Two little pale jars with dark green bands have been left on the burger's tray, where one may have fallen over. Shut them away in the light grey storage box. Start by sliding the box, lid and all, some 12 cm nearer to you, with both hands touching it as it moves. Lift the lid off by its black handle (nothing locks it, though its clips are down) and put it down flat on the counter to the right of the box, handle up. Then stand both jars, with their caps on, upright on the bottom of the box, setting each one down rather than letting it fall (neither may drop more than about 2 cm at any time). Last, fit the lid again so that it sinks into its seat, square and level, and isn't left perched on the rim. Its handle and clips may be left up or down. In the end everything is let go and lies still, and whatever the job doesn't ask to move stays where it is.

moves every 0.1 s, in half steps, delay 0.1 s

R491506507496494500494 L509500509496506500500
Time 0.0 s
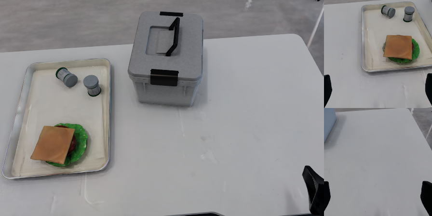C558 R574608283499555584600503499100 L421605266496555584600503502100

R482514514490490499494 L516500518492510499500
R460526534480476500471 L538498546480524496476
R442536554470464501474 L557492570475534491476
R426540577465456504460 L570486602473542489467
R418540592465454508472 L578484619473544487479
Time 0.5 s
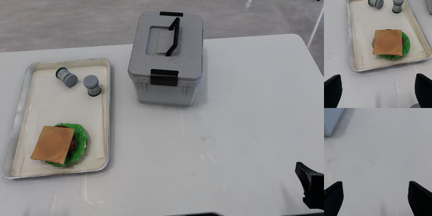C558 R568612288489565575599504511064 L427606273507565575600501490072

R416536610467454513460 L579488635473544485470
R417528624470454517473 L578492641476540483479
R421520639476458522470 L576502644480536482470
R425520645477464524482 L572508644482532482479
R433524648479470524495 L570518644482530482472
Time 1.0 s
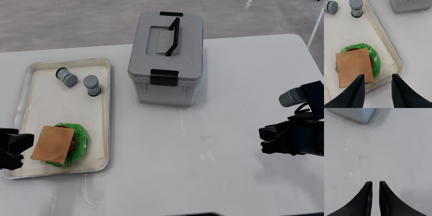C558 R551620310460579546589522540003 L441605300533577554592486464023

R437528648481474526500 L572524642482528482482
R441534641481478526500 L574536638482526480495
R444538631481480526500 L575542632482526480500
R456534596484486522500 L578554623482524480500
R469526569488490519500 L581562617482524480500
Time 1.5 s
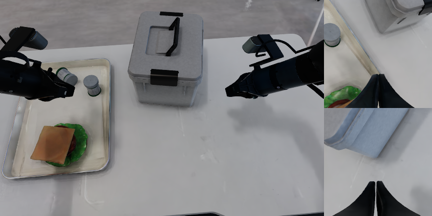C558 R539628340442577527578542547000 L454613330550579535582469452000

R480514534493494511500 L578570604482522480500
R489504513497496506500 L577572594482520478500
R496498502 L562560567486516482500
R496498500 L550544545489512487500
R496498500 L532522521495508491500
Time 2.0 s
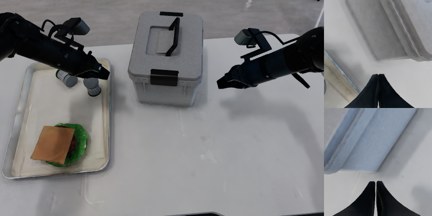C558 R537631346438575523575547547000 L467628351562576520572454448000

R496498500 L521506506497506494500
R496498500 L514500497498504496500
R496498500 L513498495
R496498500 L513498495
R496498500 L513498495
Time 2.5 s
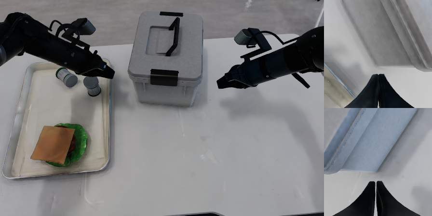C558 R537631346438575523574547547000 L468630353564575518571453448000

L513498495
L513498495
L513498495
L510500497
L506500499
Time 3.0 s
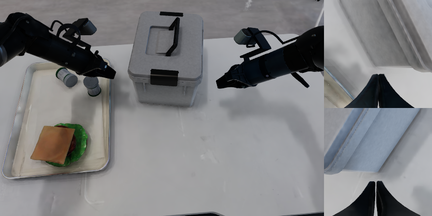C558 R536631346437574522574548548000 L469630353564575517570452447000

hold
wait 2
R495504506 L506504505
R489508511 L511508509
R473518525 L522516522
R464524537 L529524531
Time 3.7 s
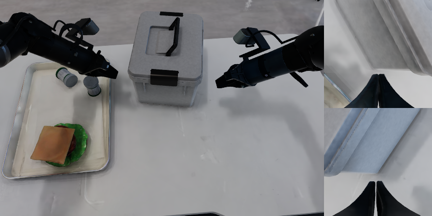C558 R535632347437574521573549548000 L471630354565574517569452446000

R454526539502500500500 L537524530498498498500
R452524537500502502500 L540522526498498498500
R454512521500500504500 L545510511496502496500
R455500509499500506500 L551498497497504494500
R456492498499498506500 L556490484495504491500
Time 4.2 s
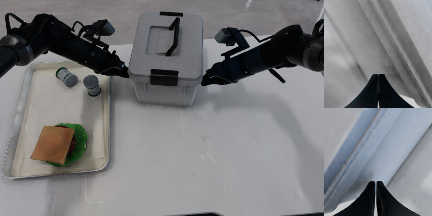C558 R526636353435573519571551549000 L479635358567573514567450444000

R454488493497498508500 L559486476493506489500
R445484488497496510500 L572482469493508487500
R433480483497492512500 L586480461493512485500
R433480469497490512500 L590480447491514485500
R432480457497490512500 L595478433491516485500
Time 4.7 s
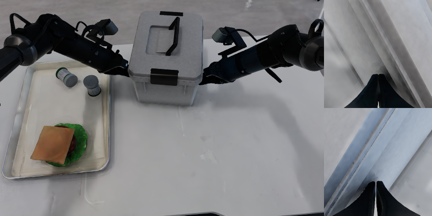C558 R525636353434573519571551548000 L480635358567573514567449446000

R439482427497488512500 L592480403491516487500
R446484400497486512500 L591484373491520489500
R453486375495482510500 L588484350491522489500
R458484365495482510500 L585484342493524489500
R460482363497482512500 L581482341493522489500
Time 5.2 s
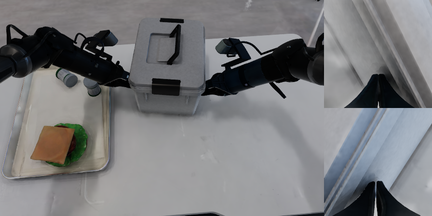C558 R527637343435573521572552545000 L482635347567572515568447449000

R462480365499482512500 L574480345495520489500
R461476385499484512500 L568478366495518489500
R464476404499484512500 L564476386497518490500
R476478435501486510500 L542478424499516492500
R490480459501488508500 L521480452501512494500
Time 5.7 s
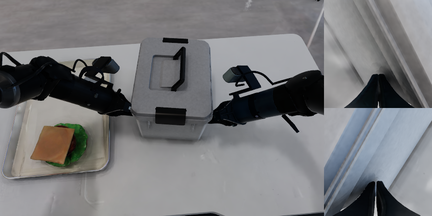C558 R529638325435574519572551546000 L484636329567573513567447448000

R516484480504494504500 L486484482502506496500
R543490492504500500500 L451490505506500501500
R554476502503508494500 L417486522509488511500
R558462506499514490500 L392482533512478519500
R529420509493520489500 L380462532513466529514
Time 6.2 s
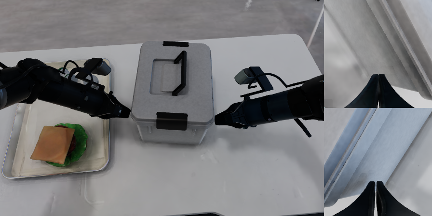C558 R534635323435573521572551547000 L478634328566573515568450446000

R503384514487528493500 L376446530514456536506
R473366525483536494514 L375434527514450540523
R453366531479540494508 L373428527516448540519
R435394546475546491522 L370426529516446540536
R424420557473552491517 L368420533520446542525
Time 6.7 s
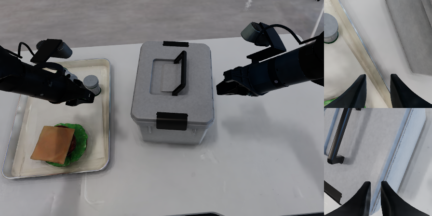C558 R531611330443577527582551526013 L455623333540584535589473464031

R426470557473550491521 L378422532518450538525
R434508554477546494512 L389426527517454534513
R460522536484532494506 L420446516512466523506
R480520522492520495500 L445464508509476515500
R494508516500510498500 L469478505507486509500
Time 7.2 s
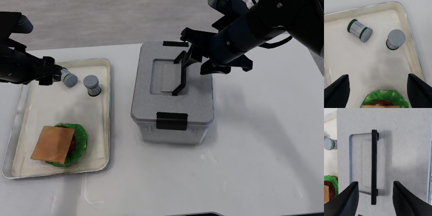C558 R517606338454585527587549494036 L435612338508586550599497490061

R499500512504506498500 L481484504506492505500
R501498512506504499500 L486484503506494503500
R501496512506504499500 L488484503506496501500
R501496512506502499500 L490486503506496501500
R501496510506502499500 L490486503506496501500
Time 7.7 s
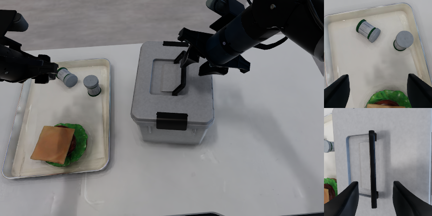C558 R516607339455585527587548491036 L433611338504586550600499493061

R501496510 L490486503506496501500
R501498510 L490486503506496501500
R501498510 L492486503506496501500
R501498510 L492486503506498501500
R501498510 L492486503506496501500
R501498510 L492486503506496501500
R499498508 L490486503506498503500
R499498506 L490486503506496501500
L490486503506496501500
L490486503506498501500
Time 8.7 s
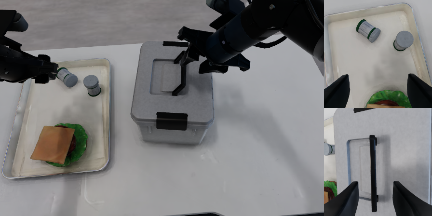C558 R516607340456585529587548492036 L433611338504586550600499493061

L492486503506498501500
L492486503506498501500
L492486503506498501500
L492486503506498503500
L492486503506498503500
L492486503506496501500
L490486503506496501500
L490486503506496501500
L490486503506496501500
R496504502 L499500512504502502500
R491510505500498500500 L508514519504508502500
R487520509500496500500 L530550541500522502500
R483528512500494500500 L550584559496534504500
R478530514500494500494 L565606569494542503500
R477532512500494502494 L571610570494546501500
R479526508500496502495 L558586558496538502500
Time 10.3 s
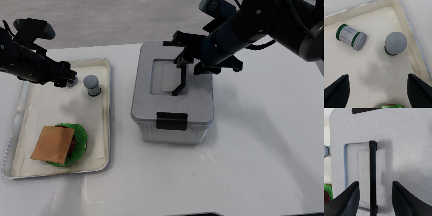C558 R514612343457585528588547493033 L440625346511589545597500475061

R483520506 L544562545498528500500
R490514501 L525532527500514500500
R494508497 L513512515502506500500
R496504496498498502471 L505502509
R497504494498498502471 L503500508
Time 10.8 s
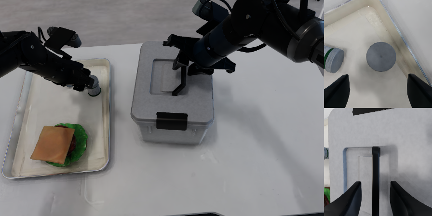C558 R512615345456585529588547495023 L447635352518590540592499462061

R497504494498498502485 L503500506
R497506494498498502494 L503502506
R499506494498498502494 L504504504
R499506494498498502494 L502502504
R499506494 L501502506
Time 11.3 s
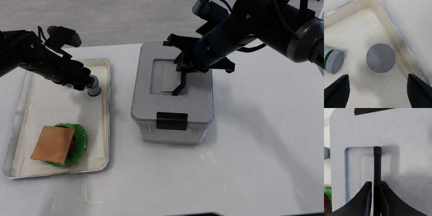C558 R511614345455585529588548495007 L447635352518590540592499461061

R501506494 L501502506
R501506494 L501502506
R501506494 L502504504
R501502494 L502504504
R501498494 L502504504
R501484494 L502502504
R501468494 L502502504
R501444494 L502502504
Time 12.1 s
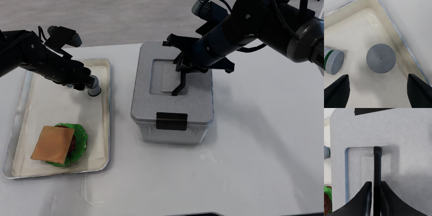C558 R511614344455585528588548495007 L447635352518590540592499461061

R500422496 L502502504
R502426496 L502502504
R502436496
R505460494
R504476496
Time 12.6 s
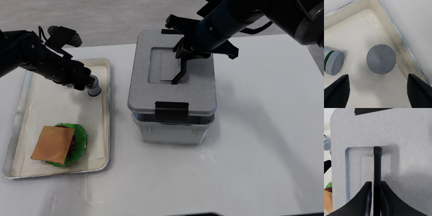C558 R511603345455585527587548495007 L447635353518590540592499461061

R502486496
R502486498
R502486498
R502484498
R502484498
R502486498
R502486500
R502486500
R502484500
R502486498
R502486498
R502486498
R502486498
R502486498
R502486498
R502486500
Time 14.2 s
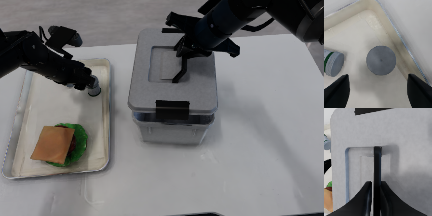C558 R511603344455585527588548494007 L447635353518590541592499461061

R502488500
R502492500
R502494498
R500494498
R500494498
R500494498
R502494498
R520492500502504500494 L504506504500508500500
R538490502 L505510509500514500500
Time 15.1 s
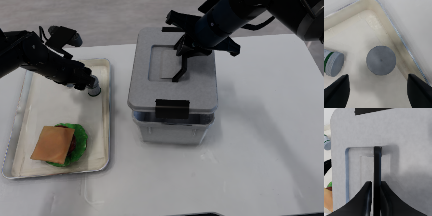C558 R511602344455585527588548495007 L447635353518590541592499461061

R584488505502512500494 L510522517500522498500
R620488508500516500494 L514532524500528498500
R646490507500520500494 L513540526500522498500
R652492506500522502494 L512542523500516498500
R654504506500524502494 L508536519500506498500
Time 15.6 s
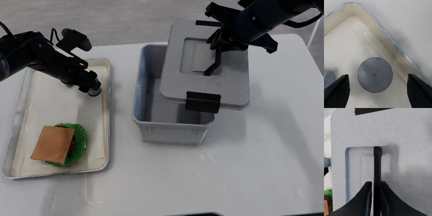C558 R532599347459585533587547485007 L451642357524590537584500446061

R652514506500526502494 L506530519
R646534505500528502494 L503516514
R642550505500532502494 L501508510
R626576507502536502494 L499500506500498498466
R613594512504538502494 L500498504500498498466
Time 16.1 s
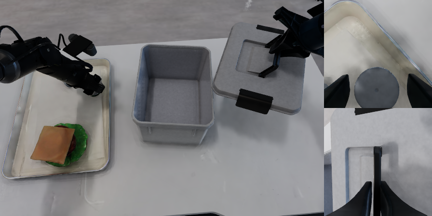C558 R564606348467586539582547466007 L452647359525590537583500444054

R587616513506540503494 L500496504500498498479
R569632513506540503494 L500498502500498498488
R545644511504536502494 L500496502500498498488
R533648509504534500494 L500494502500498498488
R521620508504526500494 L500476502502500496490
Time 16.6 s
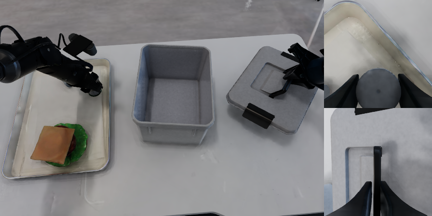C558 R579631348478585548570548447007 L452647359525590537583500444039

R514594505502520500494 L502458502
R508560505502510500494 L510418501509504495490
R504542502 L516380500513506491490
R502530500 L536354500519510490490
R500528496 L553344497519514490490
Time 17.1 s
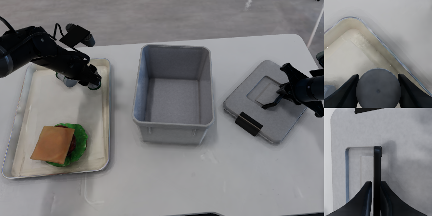C558 R582645350483584552564550441007 L453637360528588540581501442039

R499524494498502500530 L579354494517516490490
R499520492496502500530 L596364490513516489490
R499518492496500500522 L612386487509516489490
R497518488 L622404484507516491490
R500506482 L632434485503516492490
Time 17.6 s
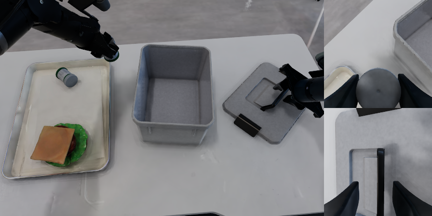C558 R582646350483583553564550441036 L472610361538580546573504432039

R500496476 L640466486498516496490
R501480466 L640504486492514499490
R502468456 L638528486490514501490
R504474456494500501500 L624550487488512503490
R502484462494500501500 L610566489488512503490
